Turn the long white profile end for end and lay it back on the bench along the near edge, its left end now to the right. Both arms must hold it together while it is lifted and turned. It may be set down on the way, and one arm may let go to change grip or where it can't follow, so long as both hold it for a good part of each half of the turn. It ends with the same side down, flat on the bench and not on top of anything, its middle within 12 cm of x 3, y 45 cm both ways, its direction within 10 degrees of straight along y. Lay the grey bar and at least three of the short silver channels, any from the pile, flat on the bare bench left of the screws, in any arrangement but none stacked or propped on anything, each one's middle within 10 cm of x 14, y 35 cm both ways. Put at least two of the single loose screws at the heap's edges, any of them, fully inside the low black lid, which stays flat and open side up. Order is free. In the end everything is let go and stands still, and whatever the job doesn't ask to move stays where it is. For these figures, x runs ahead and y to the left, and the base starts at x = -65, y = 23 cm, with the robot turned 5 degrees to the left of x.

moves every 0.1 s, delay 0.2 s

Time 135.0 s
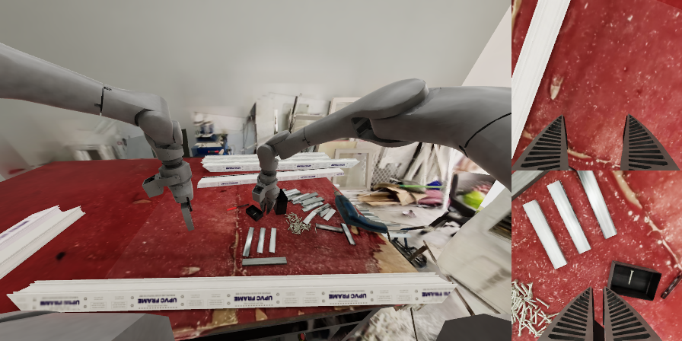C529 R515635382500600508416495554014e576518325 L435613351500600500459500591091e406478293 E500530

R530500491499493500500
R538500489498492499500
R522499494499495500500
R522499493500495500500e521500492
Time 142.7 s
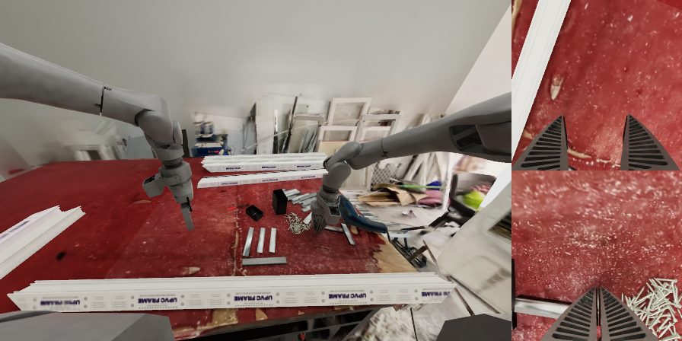C529 R573644361500600500401500512002e613518303 L435611350500600500460500592091e405476293 E500530

R499476500
R499485500
R499494500
hold
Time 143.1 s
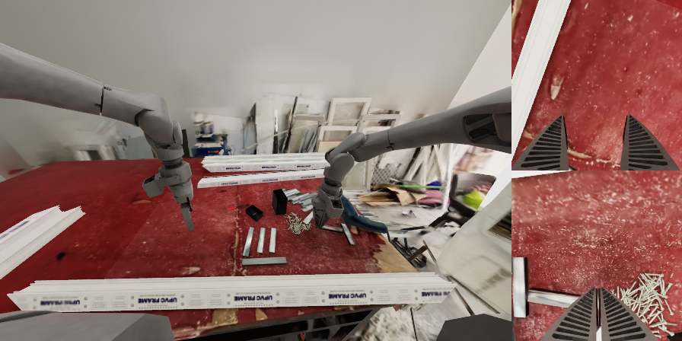C529 R573636361500600500401500512002e614514302 L435611350500600500460500592091e405476293 E500530

R499500498
hold
hold
R486500505500503500498
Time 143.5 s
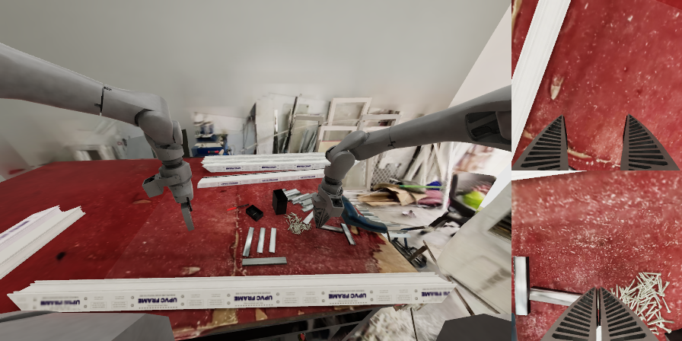C529 R572635361500600500401500512002e614514302 L435611350500600500460500592091e405476293 E500530

R471499510501507500498
R471500512502506499498
R471501510502506499498
R467501511501507500498
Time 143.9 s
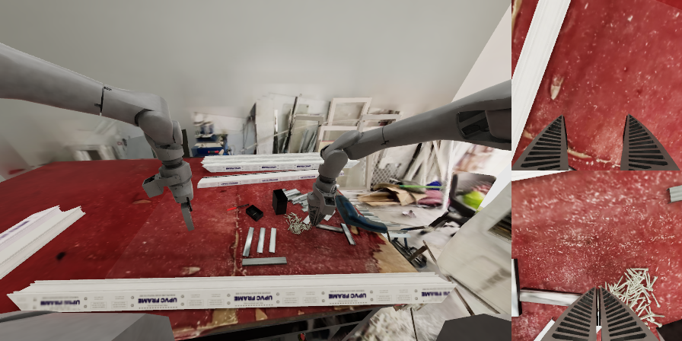C529 R566634363500600501402500517002e611513304 L435611350500600500460500592091e405476293 E500530

R463501512501507500498
R477502509501505500498e489508509
R477501509502505500498e490509508
R472502510502507500498
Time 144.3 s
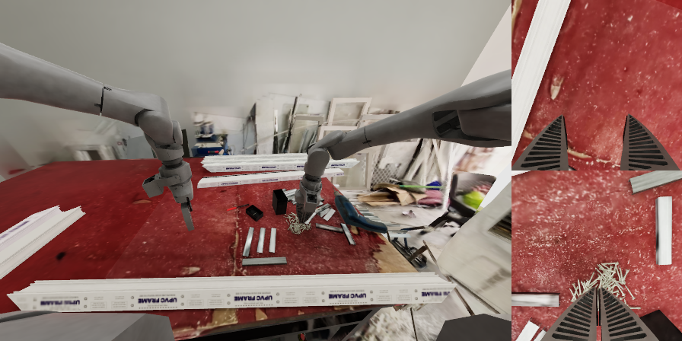C529 R554634367500600502403499526002e605514309 L435611350500600500460500592091e405476293 E500530

R463501511501508500498
R475502508501505500498
R476502510501505500498
R470501511502507501498
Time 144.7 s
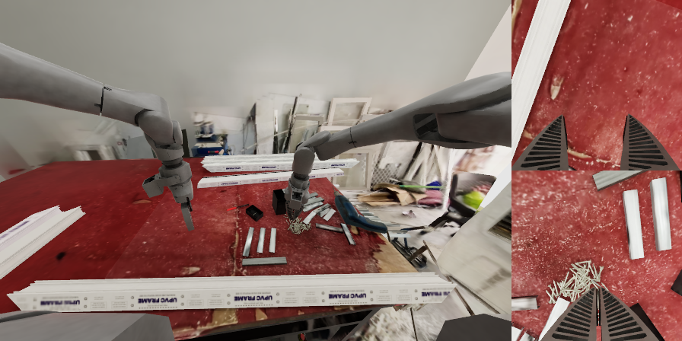C529 R543634370500600504406499535002e599516313 L435611350500600500460500592091e405476293 E500530

R463500513502508501498
R476501508501505500498
R476501509501505500498
R470501511501507500498
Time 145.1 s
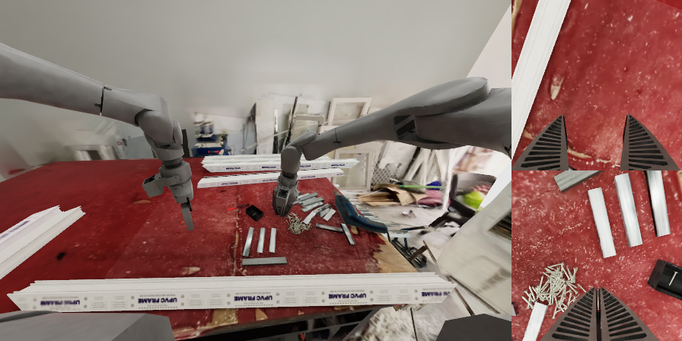C529 R533633374500600506409497542002e593517316 L435611350500600500460500592091e405476293 E500530

R463501513502508500498
R475502508501505500498
R475501508501505501498
R469500511502507501498
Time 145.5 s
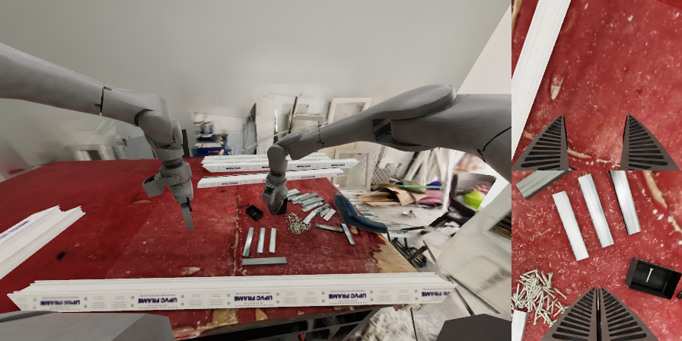C529 R521633378500600508414496550002e583520320 L435611350500600500460500592091e405476293 E500530

R465501511502508501498
R475502507501505500498
R480502506501504500498
R480501506501505501498
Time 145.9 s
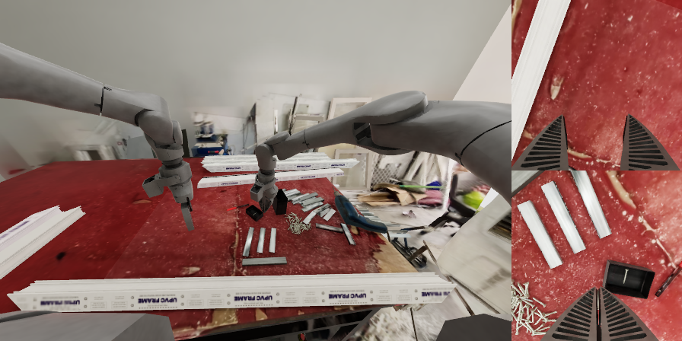C529 R511632382500599510418494557002e574522322 L435611350500600500460500592091e405476293 E500530

R480501506500505501498
R484501505500503500498e481500501
R487501504501502500498e484497501
R488498505502502501498
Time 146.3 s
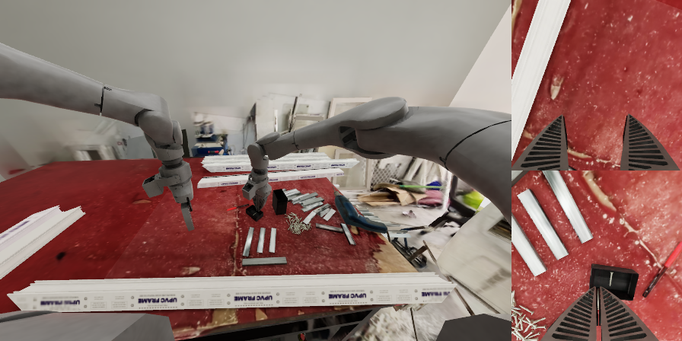C529 R504632384500599511422494562002e568524323 L435611350500600500460500592091e405476293 E500530

R491498506
R492499505
R491500503500502500498
R492501501
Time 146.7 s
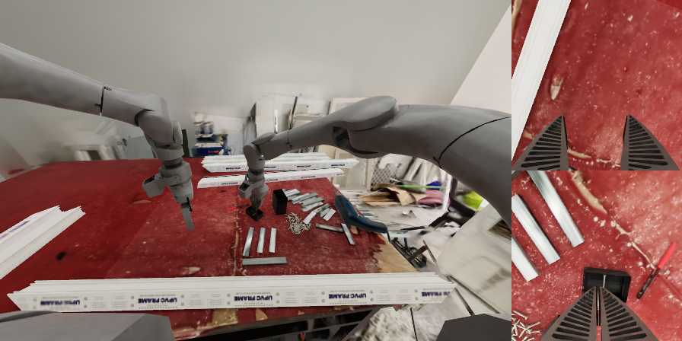C529 R501632386500599512423493564002e564524323 L435611350500600500460500592091e405476293 E500530

R492501502
R494501501e493496500
R495502500e496495500
R496498503
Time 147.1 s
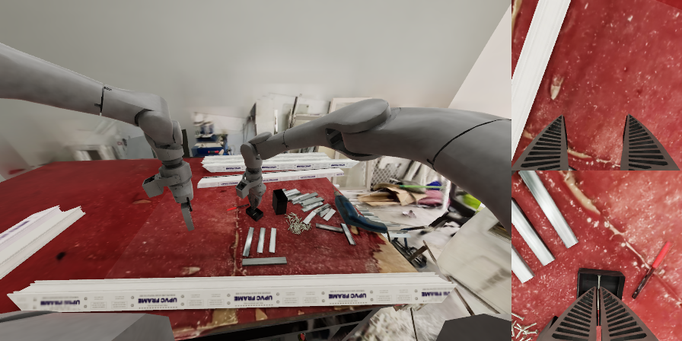C529 R499632386501599511424493565002e561525323 L435611350500600500460500592091e405476293 E500530

R497498503
R499500502
R499500502
R499500502
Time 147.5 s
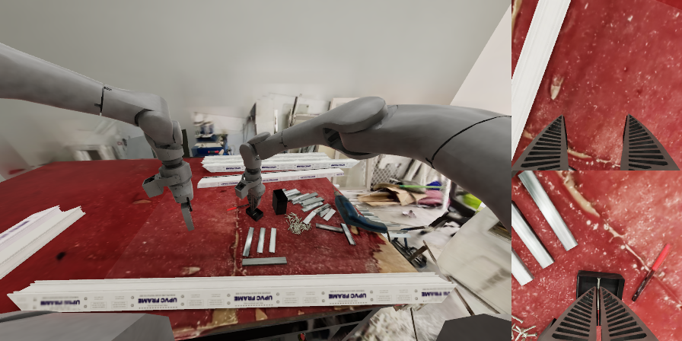C529 R498632386501599511424493565002e560524323 L435611350500600500460500592091e405476293 E500530

R498500502
R499500502
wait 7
R499511502501501501498
R499522504
R501527503
R500525502
R500515499499499499514
R500507498499499499509
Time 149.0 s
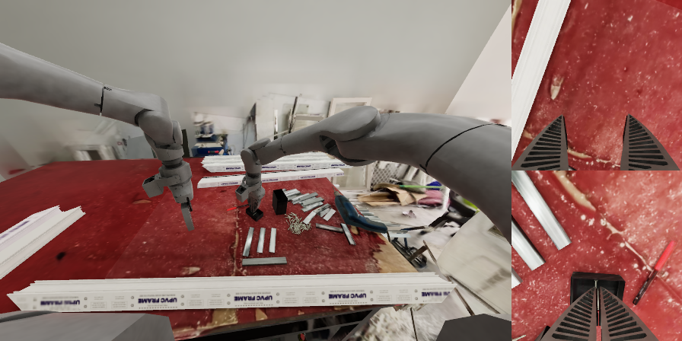C529 R498639388500599513425491566002e559528323 L435611350500600500460500592091e405476293 E500530

R500502499500500500508
R501502499
R501501500
hold
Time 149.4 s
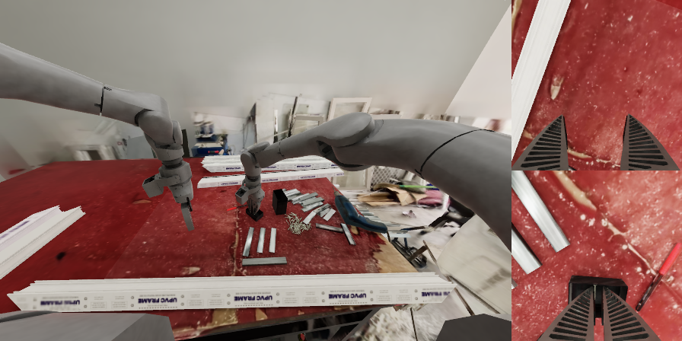C529 R497642388500599512425492565010e557530322 L435611350500600500460500592091e405476293 E500530

R501484499
R501468497
R496453491499500500523
R492447487497500499523
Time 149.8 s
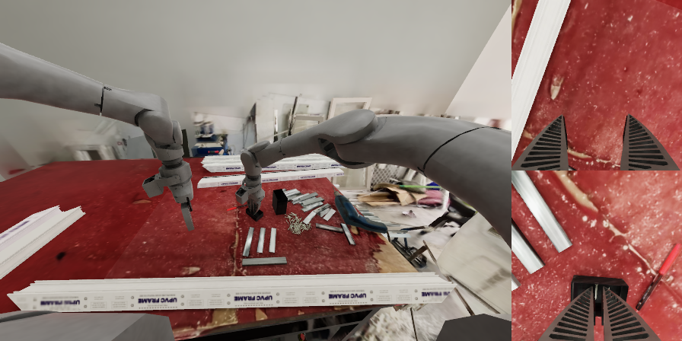C529 R498638387500599512425492565010e558528323 L435611350500600500460500592091e405476293 E500530

R487446482496500499540
R483447479496500500539
R489468486498500500526
R497488496500500500508
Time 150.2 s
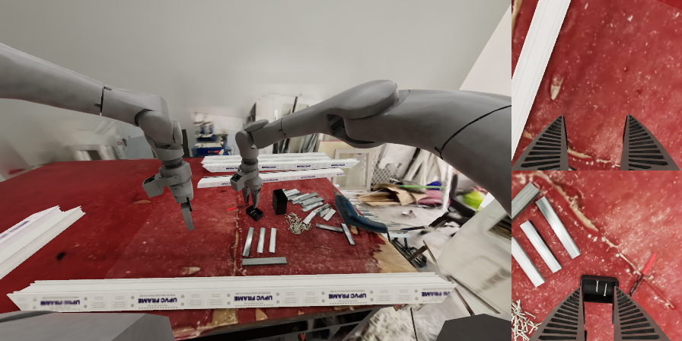C529 R494619381500600507425495566052e559517323 L435611350500600500460500592091e405476293 E500530

hold
hold
hold
hold
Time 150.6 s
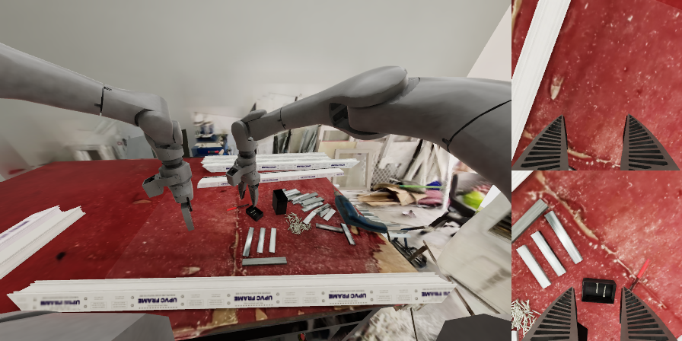C529 R492613378500600506425496565068e559513322 L435611350500600500460500592091e405476293 E500530

hold
hold
hold
hold
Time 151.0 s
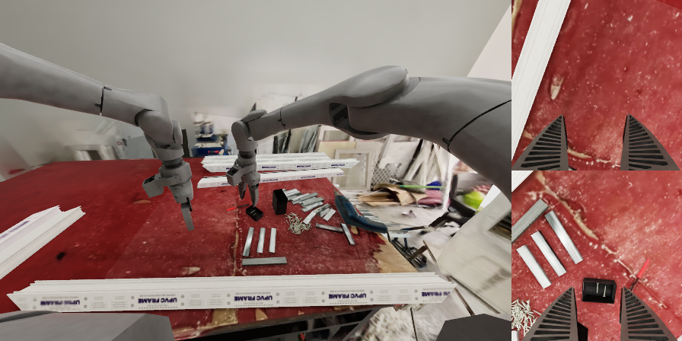C529 R492613378500600506425496566068e559513322 L435611350500600500460500592091e405476293 E500530

hold
hold
hold
hold
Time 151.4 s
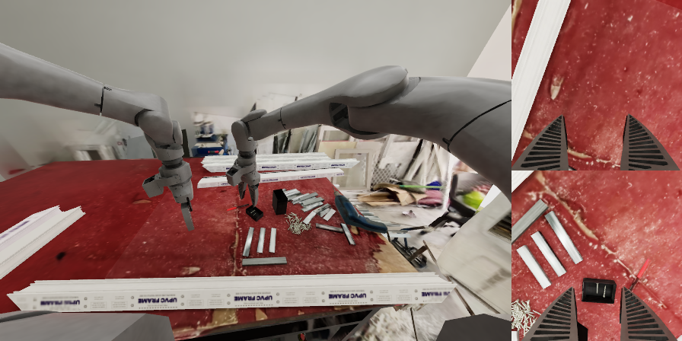C529 R492613378500600506425496566068e559513322 L435611350500600500460500592091e405476293 E500530

hold
hold
hold
hold
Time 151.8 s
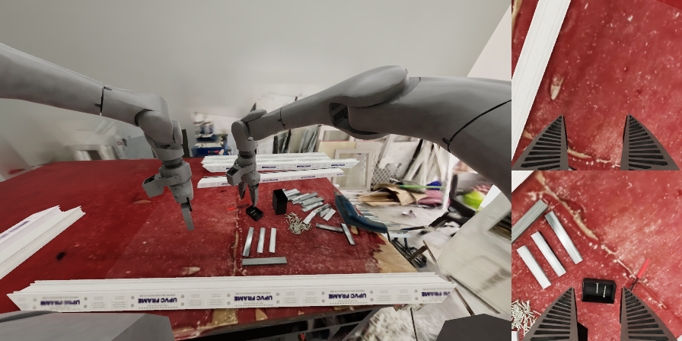C529 R492613378500600506425496566068e559513322 L435611350500600500460500592091e405476293 E500530

done
